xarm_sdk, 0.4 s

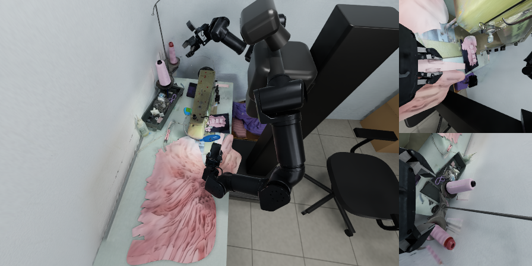R 462 -434 272, 76 31 -57, 37 -93 0, 107. L 164 177 43, -17 -83 -53, -98 20 -1, 32. Camera 207 638 955, 7 -53 -84, -99 -13 0
right.set_servo_cartesian([462.0, -433.6, 272.3, -179.9, -55.3, 21.9])
right.set_gripper_position(850)
left.set_servo_cartesian([164.5, 177.5, 42.7, -179.4, -57.7, -102.3])
left.set_gripper_position(257)

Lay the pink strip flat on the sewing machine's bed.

left.set_servo_cartesian([179.2, 176.1, 42.1, -179.7, -58.0, -85.6])
left.set_gripper_position(110)
